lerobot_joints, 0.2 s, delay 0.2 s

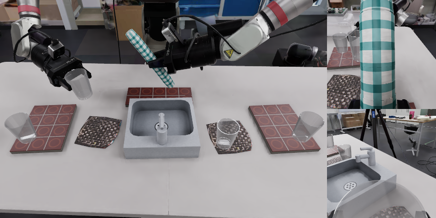R joints 3 -58 29 -79 2 -57 -57, 243 -258 172, 58 80 -16, 80 -60 -5, 66. L joints -67 59 -99 -106 21 -29 68, 205 -12 228, -10 -96 -26, -99 9 5, 32. Camera 811 32 600, -72 -1 -69, -2 100 0
{"right_j1.pos": 2.6, "right_j2.pos": -58.2, "right_j3.pos": 29.3, "right_j4.pos": -79.4, "right_j5.pos": 2.1, "right_j6.pos": -56.7, "right_j7.pos": -57.1, "right_grip.pos": 75, "left_j1.pos": -66.8, "left_j2.pos": 58.9, "left_j3.pos": -98.7, "left_j4.pos": -105.9, "left_j5.pos": 21.4, "left_j6.pos": -28.6, "left_j7.pos": 68.1, "left_grip.pos": 36}

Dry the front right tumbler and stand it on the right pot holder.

{"right_j1.pos": 2.6, "right_j2.pos": -58.2, "right_j3.pos": 29.2, "right_j4.pos": -79.5, "right_j5.pos": 2.1, "right_j6.pos": -56.7, "right_j7.pos": -57.1, "right_grip.pos": 29, "left_j1.pos": -55.6, "left_j2.pos": 58.0, "left_j3.pos": -76.5, "left_j4.pos": -98.5, "left_j5.pos": 6.2, "left_j6.pos": -47.8, "left_j7.pos": 50.2, "left_grip.pos": 0}
